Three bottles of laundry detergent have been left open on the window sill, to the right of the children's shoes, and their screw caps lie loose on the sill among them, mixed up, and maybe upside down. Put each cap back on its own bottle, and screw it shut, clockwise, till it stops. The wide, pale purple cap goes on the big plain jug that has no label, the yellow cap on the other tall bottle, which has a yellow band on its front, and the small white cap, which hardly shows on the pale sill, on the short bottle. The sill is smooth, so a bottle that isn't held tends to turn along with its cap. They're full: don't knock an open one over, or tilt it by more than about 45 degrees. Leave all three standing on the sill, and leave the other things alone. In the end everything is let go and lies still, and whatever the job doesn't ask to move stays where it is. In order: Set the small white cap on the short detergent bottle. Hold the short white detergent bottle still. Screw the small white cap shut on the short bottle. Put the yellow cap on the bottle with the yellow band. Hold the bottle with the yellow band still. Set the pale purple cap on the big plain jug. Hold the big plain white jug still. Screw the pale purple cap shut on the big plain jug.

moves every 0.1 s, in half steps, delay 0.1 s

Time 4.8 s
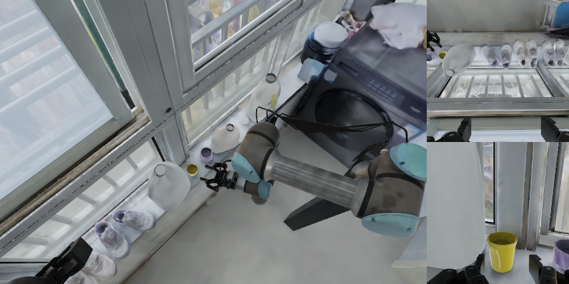C565 R485798352409524535536500593061 L432619251466588533428499431087

R430530519500480500500
R432526521500484500500
R435524520500490500500
R447518517500494500500
R459512513
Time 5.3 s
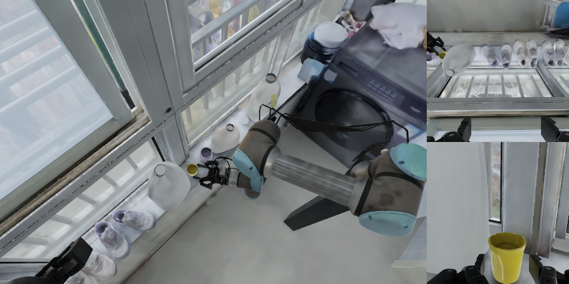C565 R475802355407524527528500596061 L432619251466588533428499431087

R474508506500498500460
R485504504500498500460
R492502501500500500460
R497502500
R500502500500500500460
